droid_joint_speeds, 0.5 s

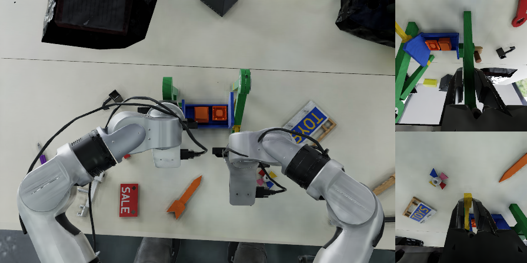R joints -97 -40 93 13 -9 -38 67, 275 -54 55, 2 0 -100, -9 100 -1, 14. L joints -99 53 -83 5 25 -28 -69, 351 94 126, 45 4 -89, -9 100 0, 16. Camera 145 19 834, 24 2 -97, 10 -100 0

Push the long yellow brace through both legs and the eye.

[-0.01, 0.11, 0.00, 0.30, -0.01, -0.19, -0.03, 1.00, 0.00, 0.00, 0.00, 0.00, 0.00, 0.00, 0.00, 1.00]
